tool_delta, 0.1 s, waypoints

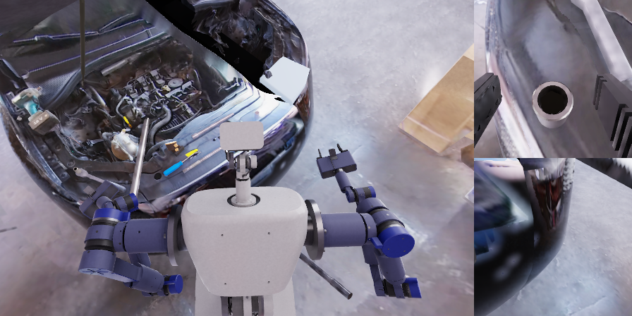R 418 1111 613, -5 34 94, 95 -29 15, 82. L -634 1083 389, -64 63 44, 57 0 82, 46. Camera 1156, -1 89 46, 100 2 0

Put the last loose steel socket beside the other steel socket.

R500500500 L490502515500499502497
